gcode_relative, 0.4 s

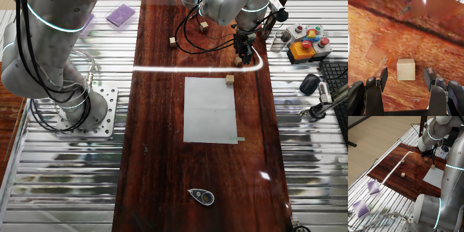R 637 245 37, 16 5 -99, 33 -95 0, 57. Camera 358 -363 827, -1 39 -92, 100 1 -1

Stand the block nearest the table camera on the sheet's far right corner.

G91 G1 X-0.7 Y-0.3 Z-14.7 A0.2 B-0.3 C0.2 S15.3
